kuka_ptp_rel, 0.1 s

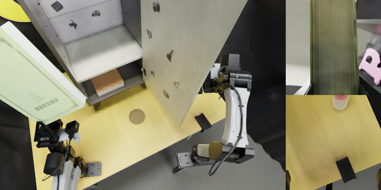R joints -14 77 98 -85 -6 -10, 272 -356 303, 45 0 -89, -3 -100 -2, 98. L joints 7 28 13 88 8 86, 111 297 465, 31 -11 95, 95 4 -30, 41. Camera -122 -19 971, 50 -3 -87, -10 -100 -2

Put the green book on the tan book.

R: GRIP(98.2)
L: PTP_REL {A1 1.85, A2 1.06, A3 -0.50, A4 -0.46, A5 0.07, A6 -1.32}
L: GRIP(8.3)
